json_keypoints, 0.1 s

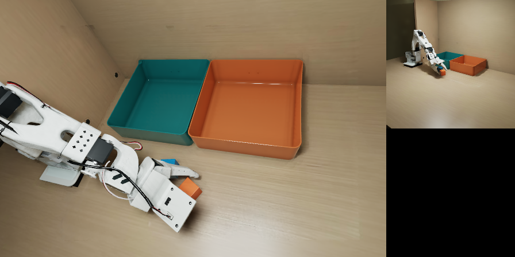R 267 -23 21, 60 -8 -80, -41 -88 -22, 47. Camera 403 -98 396, -33 46 -82, 94 25 -24
{"arm": {"points": [195.2, -13.1, 116.8, 281.0, 6.7, 28.7, 253.1, -53.0, 13.9]}}

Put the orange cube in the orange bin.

{"arm": {"points": [194.7, -13.0, 116.4, 272.0, -13.3, 23.9, 262.7, -33.2, 19.0]}}
